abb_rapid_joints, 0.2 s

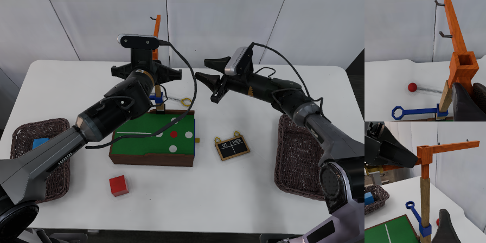R joints 7 100 -69 -80 -51 60, 438 -82 341, 50 85 -17, 86 -51 0, 45. L joints -44 99 -89 49 45 -63, 432 57 370, 84 -7 -53, -8 -100 1, 13. Camera -20 -15 884, 48 -1 -88, -1 -100 1
T_ROB_R: MoveAbsJ [7.4,99.8,-68.7,-80.3,-51.0,60.5], vmax, fine, tool0;
T_ROB_R: g_MoveTo 44.5;
T_ROB_L: MoveAbsJ [-44.1,98.6,-88.9,49.1,44.6,-62.7], vmax, fine, tool0;
T_ROB_L: g_MoveTo 12.6;

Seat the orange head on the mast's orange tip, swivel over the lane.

T_ROB_R: g_MoveTo 45.4;
T_ROB_L: MoveAbsJ [-44.0,99.0,-88.3,49.3,45.0,-63.4], vmax, fine, tool0;
T_ROB_L: g_MoveTo 0.0;
